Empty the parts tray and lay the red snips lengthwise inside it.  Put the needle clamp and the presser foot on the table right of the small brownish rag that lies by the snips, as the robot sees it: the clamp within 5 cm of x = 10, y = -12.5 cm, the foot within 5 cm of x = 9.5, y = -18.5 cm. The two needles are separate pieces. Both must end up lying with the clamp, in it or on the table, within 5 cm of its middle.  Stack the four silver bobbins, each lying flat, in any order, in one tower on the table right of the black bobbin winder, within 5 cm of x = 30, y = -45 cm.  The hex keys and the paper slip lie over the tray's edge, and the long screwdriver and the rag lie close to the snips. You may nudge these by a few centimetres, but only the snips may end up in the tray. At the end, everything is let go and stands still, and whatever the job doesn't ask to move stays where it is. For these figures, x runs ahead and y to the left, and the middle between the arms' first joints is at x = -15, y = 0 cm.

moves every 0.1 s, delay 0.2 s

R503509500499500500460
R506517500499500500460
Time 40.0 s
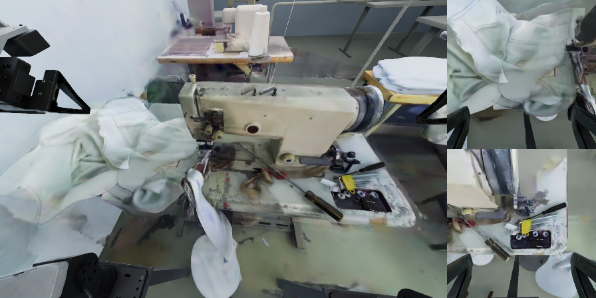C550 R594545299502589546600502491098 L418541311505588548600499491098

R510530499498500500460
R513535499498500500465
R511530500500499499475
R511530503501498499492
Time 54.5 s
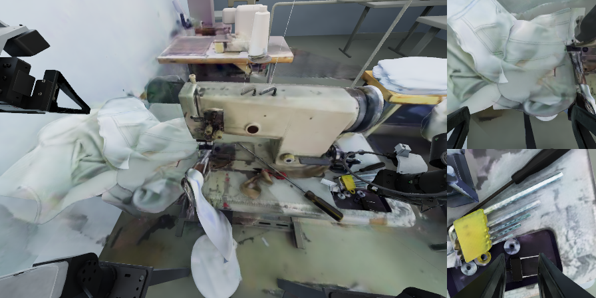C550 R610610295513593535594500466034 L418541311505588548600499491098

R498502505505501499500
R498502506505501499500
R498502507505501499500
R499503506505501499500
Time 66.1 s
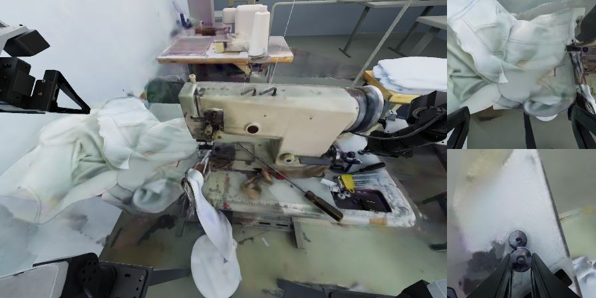C550 R629612334515591540593501462021 L418541311505588548600499491098

R499504506
R499505506
R499507505
R499507504
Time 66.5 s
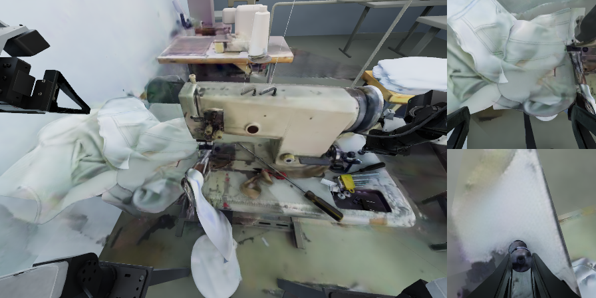C550 R630613336514591540593502462021 L418541311505588548600499491098

R499505503
R500502503
R500500503
R500500503
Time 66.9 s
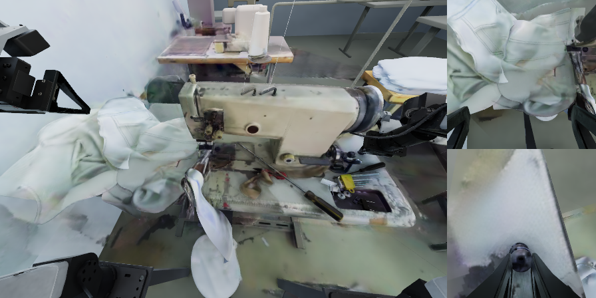C550 R629615337514591539593502462021 L418541311505588548600499491098

R499500502
R499500502
hold
hold
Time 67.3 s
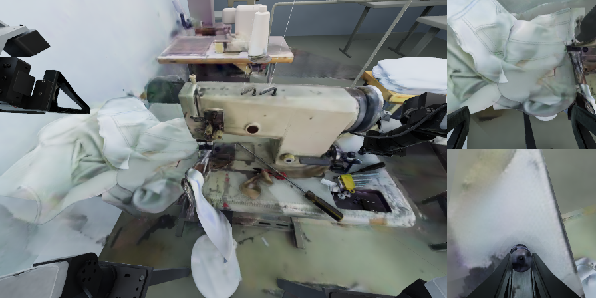C550 R629615337514591539593502462021 L418541311505588548600499491098

hold
R500502498
R499502498
R499502498
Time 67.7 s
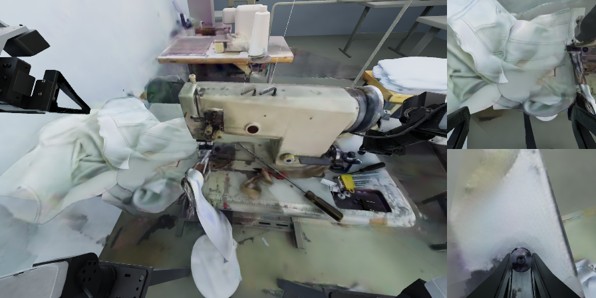C550 R630615338515590540593502462021 L418541311505588548600499491098

R499502497
R499502497
R499501498
hold
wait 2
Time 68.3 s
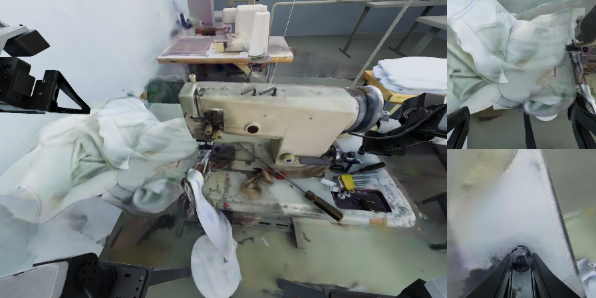C550 R629616337515591540593502462021 L418541311505588548600499491098

R500499500500501500514
R500499500500501500514
R500499500500501500509
hold
hold
